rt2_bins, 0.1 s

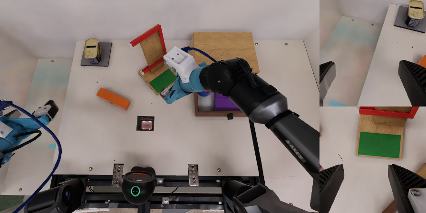R 357 -68 121, 33 36 -87, 72 -70 -2, 64. L 255 366 157, 73 22 -65, 29 -96 0, 93. Camera 142 -26 585, 28 1 -96, 0 -100 -1

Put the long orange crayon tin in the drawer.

0 126 147 126 130 127 135 81 128 128 128 128 128 128 2
